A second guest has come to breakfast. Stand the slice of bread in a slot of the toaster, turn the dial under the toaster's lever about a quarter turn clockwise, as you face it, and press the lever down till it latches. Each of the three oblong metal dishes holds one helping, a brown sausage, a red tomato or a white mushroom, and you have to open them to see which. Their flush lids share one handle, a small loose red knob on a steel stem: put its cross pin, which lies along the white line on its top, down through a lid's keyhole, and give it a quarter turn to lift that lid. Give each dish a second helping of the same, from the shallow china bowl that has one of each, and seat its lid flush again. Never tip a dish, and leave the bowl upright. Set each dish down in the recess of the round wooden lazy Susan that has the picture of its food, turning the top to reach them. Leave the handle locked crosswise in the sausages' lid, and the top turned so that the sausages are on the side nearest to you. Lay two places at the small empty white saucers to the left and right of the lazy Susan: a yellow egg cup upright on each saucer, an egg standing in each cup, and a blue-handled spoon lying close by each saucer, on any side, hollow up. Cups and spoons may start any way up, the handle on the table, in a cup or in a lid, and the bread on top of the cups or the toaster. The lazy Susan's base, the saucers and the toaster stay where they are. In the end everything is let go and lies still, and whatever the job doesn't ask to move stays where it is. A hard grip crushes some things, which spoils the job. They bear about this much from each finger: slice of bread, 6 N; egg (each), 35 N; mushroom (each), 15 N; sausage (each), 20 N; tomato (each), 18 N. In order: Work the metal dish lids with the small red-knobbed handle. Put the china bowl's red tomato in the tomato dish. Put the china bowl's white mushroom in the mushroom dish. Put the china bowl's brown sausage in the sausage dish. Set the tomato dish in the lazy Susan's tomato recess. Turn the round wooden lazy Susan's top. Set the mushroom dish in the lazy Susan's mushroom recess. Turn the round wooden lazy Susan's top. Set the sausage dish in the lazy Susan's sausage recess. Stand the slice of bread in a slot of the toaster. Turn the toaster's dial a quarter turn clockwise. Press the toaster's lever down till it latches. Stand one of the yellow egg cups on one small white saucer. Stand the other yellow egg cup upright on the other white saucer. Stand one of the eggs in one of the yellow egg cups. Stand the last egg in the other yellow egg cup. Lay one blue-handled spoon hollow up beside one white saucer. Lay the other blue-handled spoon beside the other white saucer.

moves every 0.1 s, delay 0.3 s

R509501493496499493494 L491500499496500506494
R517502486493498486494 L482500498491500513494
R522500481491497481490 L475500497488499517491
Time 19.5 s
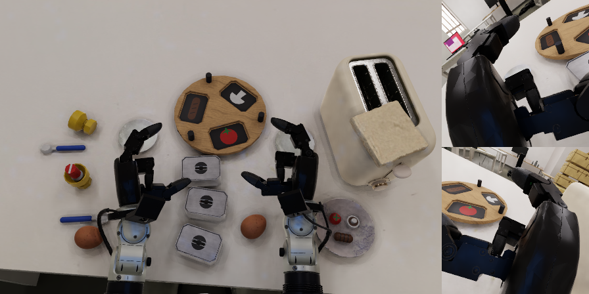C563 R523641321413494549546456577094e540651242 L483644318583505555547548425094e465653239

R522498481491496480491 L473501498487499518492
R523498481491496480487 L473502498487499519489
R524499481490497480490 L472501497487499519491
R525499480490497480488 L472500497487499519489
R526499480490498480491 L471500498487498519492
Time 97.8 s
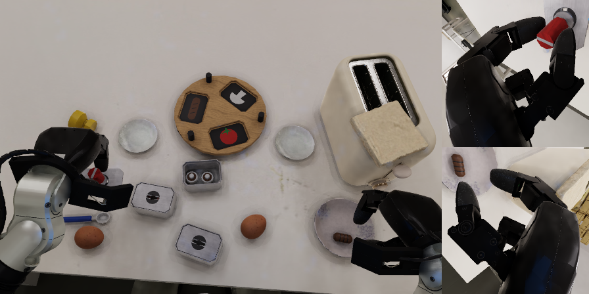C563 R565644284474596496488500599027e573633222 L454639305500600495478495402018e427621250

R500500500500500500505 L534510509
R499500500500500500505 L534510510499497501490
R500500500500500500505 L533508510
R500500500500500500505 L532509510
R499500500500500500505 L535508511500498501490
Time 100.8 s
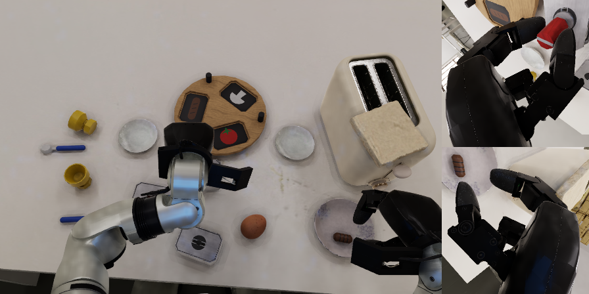C563 R565644284474596496488500599027e573633222 L495654317501600493485493401018e460633278

R500500500500500500505
R500500500500500500505
R500500500500500500505
R500500500500500500505
R500500500500500500505 L500500499
R500500500500500500505 L500501499
R500500500500500500505 L500502498
R500500500500500500505 L499503497
R500500500500500500505 L499504496
R500500500500500500505 L501503498
R500500500500500500505 L503502500
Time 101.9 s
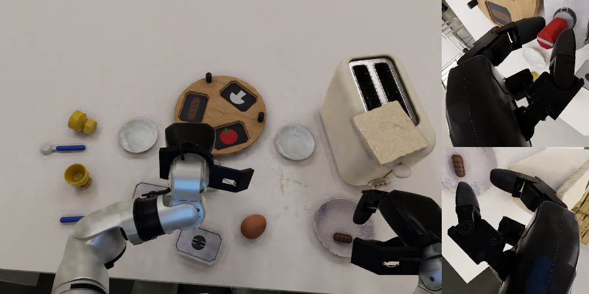C563 R565644284474596496488500599027e573633222 L496653316501600495483495401018e460633278

R500500500500500500505 L502502503
R500500500500500500505 L501502505
R500500500500500500505 L497502504
R500500500500500500505 L495502503
R500500500500500500505 L495502499
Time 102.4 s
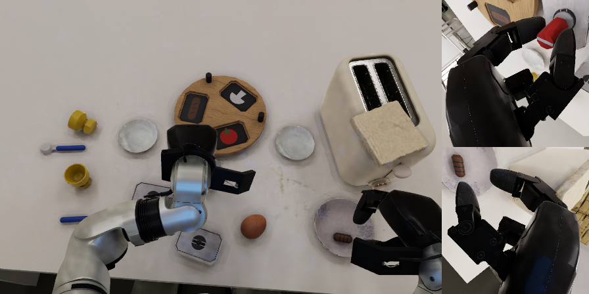C563 R565644284474596496488500599027e573633222 L497654316500600495483495402018e460633278

R500500500500500500505 L496502496
R500500500500500500505 L499501495
R500500500500500500505 L502501495
R500500500500500500505 L503502497
R500500500500500500505 L505502500
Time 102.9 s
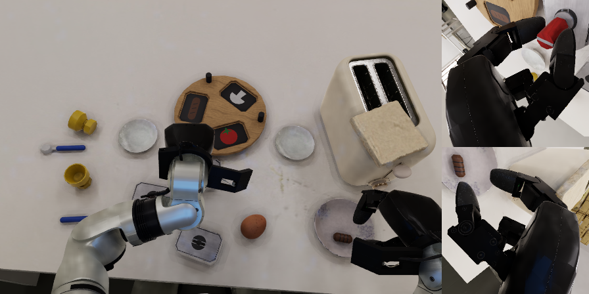C563 R565644284474596496488500599027e573633222 L495654317501600495483495402018e460633278

R500500500500500500505 L504502502
R500500500500500500505 L500502504
R500500500500500500505 L497502503
R500500500500500500505 L496502502
R500500500500500500505 L495502499
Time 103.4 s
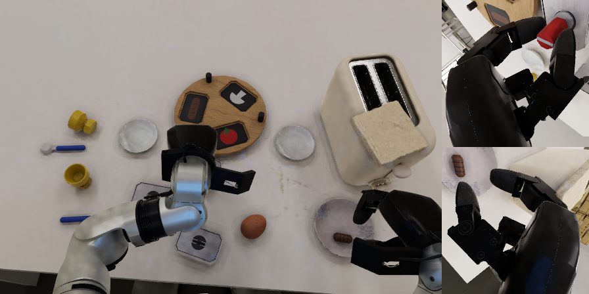C563 R565644284474596496488500599027e573633222 L496655317500600495483495401018e460634278

R500500500500500500505 L495502497
R500500500500500500505 L499501496
R500500500500500500505 L502502495
R500500500500500500505 L503502497e505505498
R500500500500500500505 L505503499
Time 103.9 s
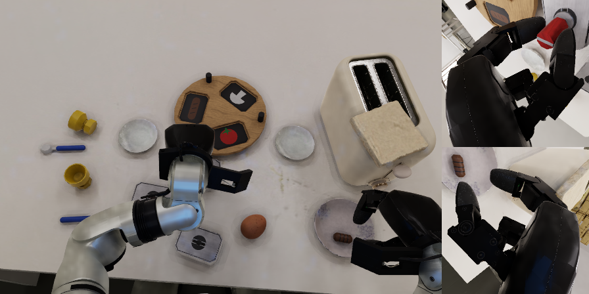C563 R565644284474596496488500599027e573633222 L495655317500600495483495402018e460634277

R500500500500500500505 L502502502
R500500500500500500505 L499502505
R500500500500500500505 L498502502
R500500500500500500505 L497503499
R500500500500500500505 L498503498
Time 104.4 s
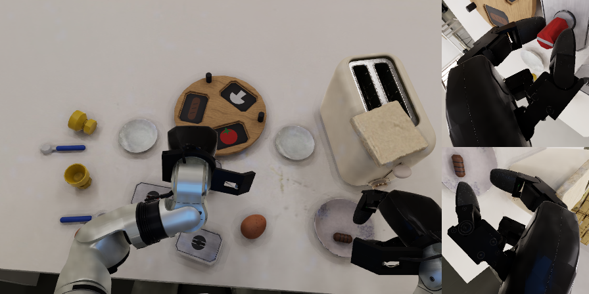C563 R565644284474596496488500599027e573633222 L497655316500600495483495402018e461635277

R500500500500500500505 L499502499
R500500500500500500505 L499502499
R500500500500500500505 L499502499
R500500500500500500505 L499502499
R500500500500500500505
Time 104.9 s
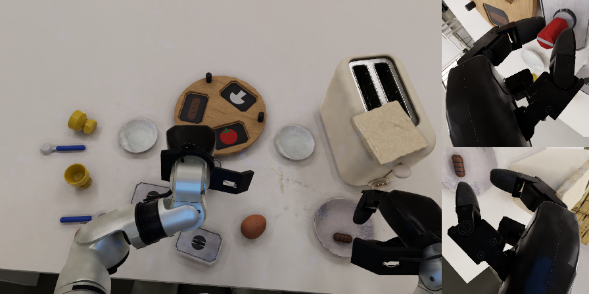C563 R565644284474596496488500599027e573633222 L496656317500600495483495402018e460635276

R500500500500500500505
R500500500500500500505
R500500500500500500505
R500500500500500500505 L500501499499503500490
R500500500500500500505 L500501499499508500490
R500500500500500500505 L500501499499515501490
R500500500500500500505 L500501499499520501490
R500500500500500500505 L501501498499523500490
R500500500500500500505 L502501498499524500490
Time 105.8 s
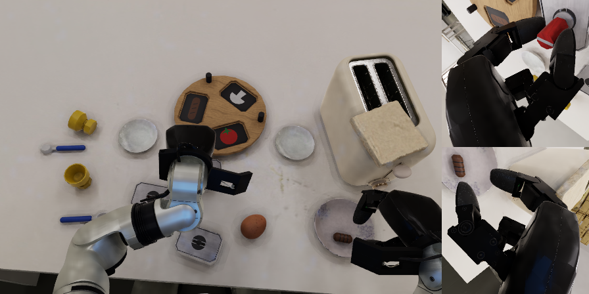C563 R565644284474596496488500599027e573633222 L496656317500600495476495403018e458635276

R500500500500500500505 L502501498498525500490
R500500500500500500505 L502501498498525500490
R500500500500500500505 L502501497498524500490
R500500500500500500505 L502501498498524499490
R500500500500500500505 L502501498498524499490
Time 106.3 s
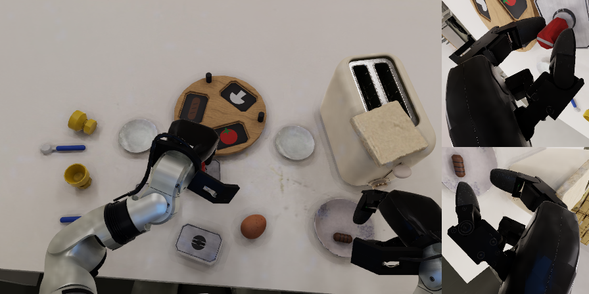C563 R565644284474596496488500599027e573633222 L495656317498600495447495415018e451634274

R500500500500500500505 L502501498498524500490
R500500500500500500505 L501501498499524500490
R500500500500500500505 L501501498499524500490
R500500500500500500505 L500501498498524499490
R500500500500500500505 L500501498498523499490
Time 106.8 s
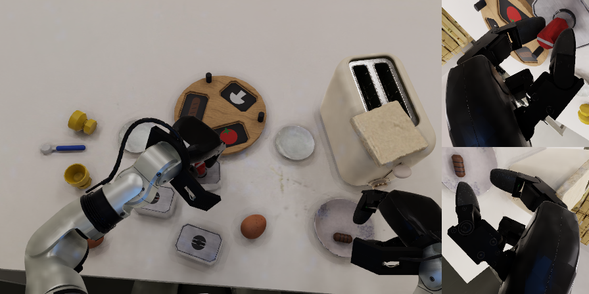C563 R565644284474596496488500599027e573633222 L495656317496600496421494439018e446629274

R500500500500500500505 L500501498498524499490
R500500500500500500505 L500501498498524500490
R500500500500500500505 L499501498498519500490
R500500500500500500505 L499501498498515500490
R500500500500500500505 L500499498498508499490
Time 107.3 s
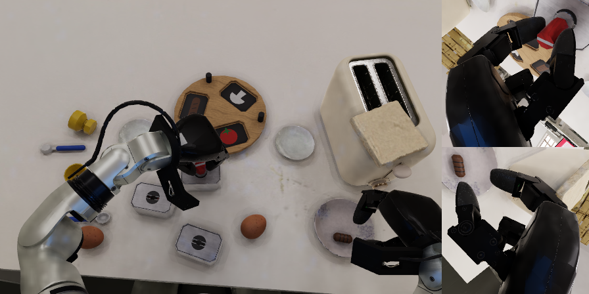C563 R565644284474596496488500599027e573633222 L495656317494600499404494474018e446624277

R500500500500500500505 L500498499498504500490
R500500500500500500505 L501498499
R500500500500500500505 L501498499
R500500500500500500505 L501498499
R500500500500500500505 L502498499
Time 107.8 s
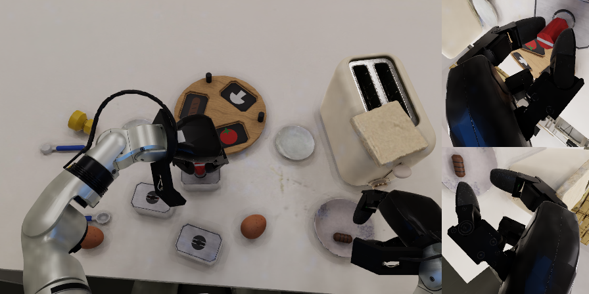C563 R565644284474596496488500599027e573633222 L494656317494600499401494487018e447621279

R500500500500500500505 L502498500
R500500500500500500505 L501498500
R500500500500500500505 L501498500
R500500500500500500505 L501498500
R500500500500500500505 L501498501
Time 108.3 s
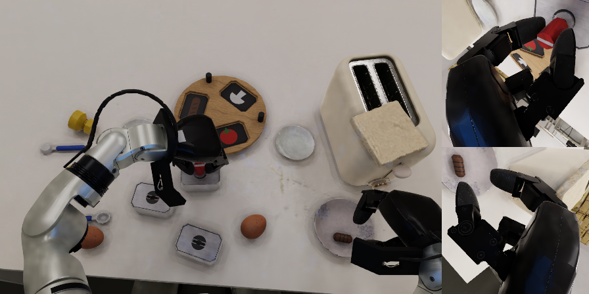C563 R565644284474596496488500599027e573633222 L494656316493600497401493487018e448621280

R500500500500500500505
R500500500500500500505
R500500500500500500505
R500500500500500500505
R500500500500500500505 L500500500500502500490
R500500500500500500505 L500501500500505500490
R500500500500500500505 L501500500500504500490
R500500500500500500505 L500500500
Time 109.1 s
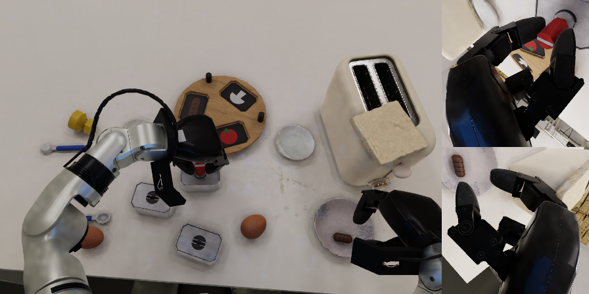C563 R565644284474596496488500599027e573633222 L495655316494600497401493488018e448621280

R500500500500500500505 L500499500
R500500500500500500505 L500499501
R500500500500500500505 L500498500
R500500500500500500505 L500498500
R500500500500500500505 L500498499
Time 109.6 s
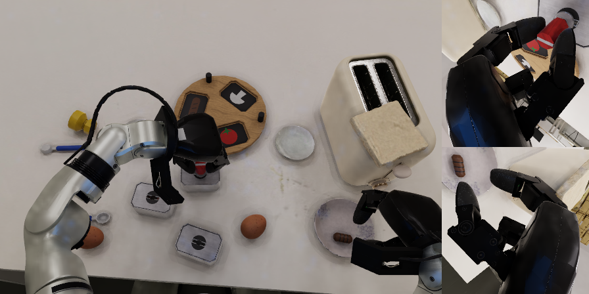C563 R565644284474596496488500599027e573633222 L495654316494600498401494492018e449620281

R500500500500500500505 L500497500
R500500500500500500505 L499497500
R500500500500500500505 L499496500
R500500500500500500505 L499496500
R500500500500500500505 L499496500
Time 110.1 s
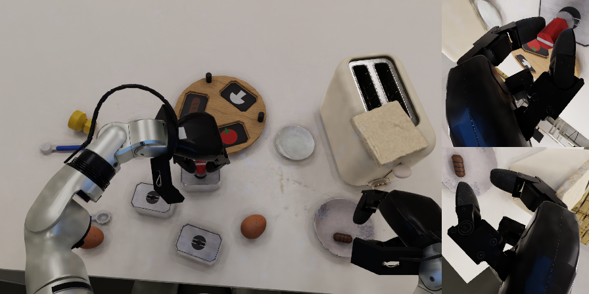C563 R565644284474596496488500599027e573633222 L495654316494600497401494492018e449620281

R500500500500500500505 L499494500
R500500500500500500505 L499493500
R500500500500500500505 L499494501
R500500500500500500505 L499496501
R500500500500500500505 L499498501
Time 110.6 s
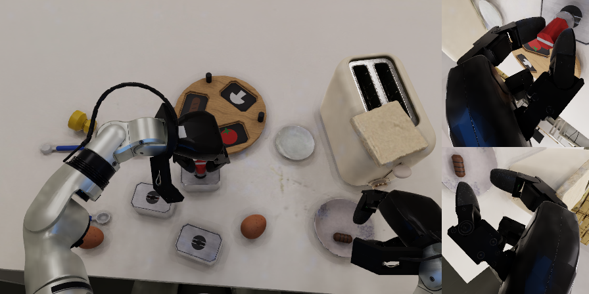C563 R565644284474596496488500599027e573633222 L495652316494600497401493492018e449619281

R500500500500500500505
R500500500500500500505 L499499501
R500500500500500500505
R500500500500500500505
R500500500500500500505
hold
L500496489500503500490
L500492478500507500490
L502492465500511499490
L504495459499513499490
L504498465499511499490
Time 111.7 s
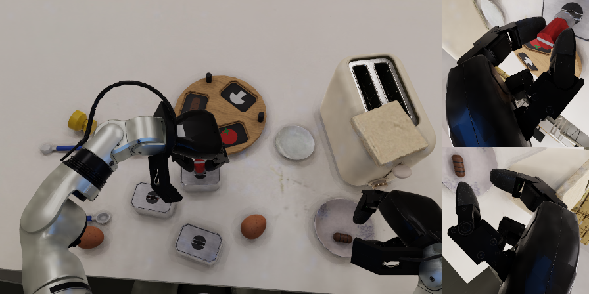C563 R565644284474596496488500599027e573633222 L494651315493600498400493493018e447619280

L505499465500512499490
L504501464500512499490
L503501463500512499490
L503500474499508499490
L502501478499507499490
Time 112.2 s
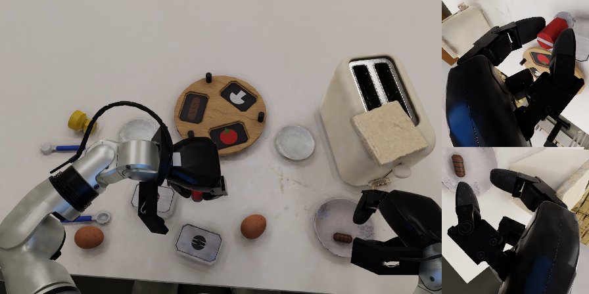C563 R565644284474596496488501599027e573633222 L494649298493600499401493512018e440619275

L501502480499506499490
L501502480499506500490
L501502483499505500490
L501502486499504500490
L500503487499503500490
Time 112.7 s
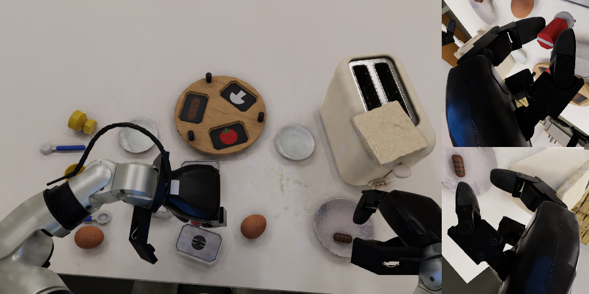C563 R565644284474596496488501599027e573633222 L495649289494600500403494522018e437620272

L500502489499503500490
L500503490499503500490
L500503490
L500503490498502500490
L499503494
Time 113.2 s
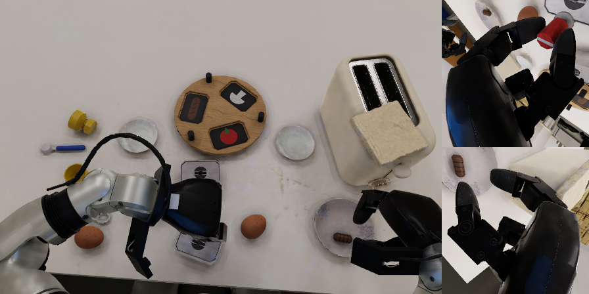C563 R565644284474596496488501599027e573633222 L495648284494600501404494528018e436620270

L499503496
L499503497
L499503497
L500503497
L500503497
L500502498
L500502499
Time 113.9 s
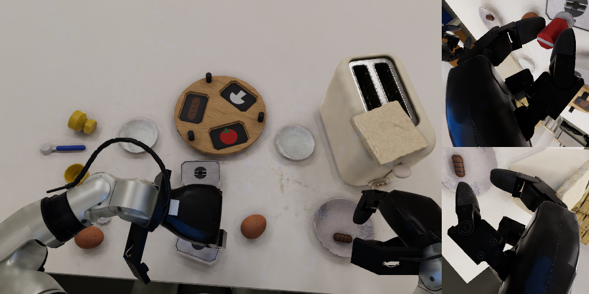C563 R565644284474596496488501599027e573633222 L495648282494600501405494530018e436620270

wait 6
L500505500
L501510500
L501512501501499500490
L501511501
L500509501
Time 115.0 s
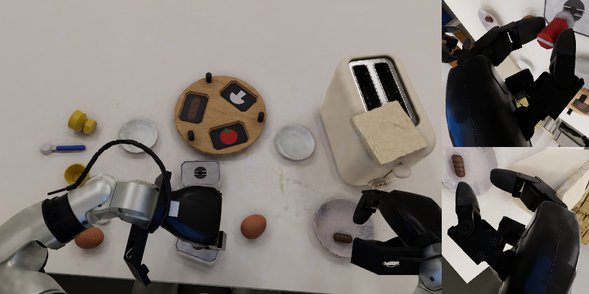C563 R565644284474596496488501599027e573633222 L495651281494600499405495530018e436622269

L500508501
L500505503
L500503505
L500501509
L500500513
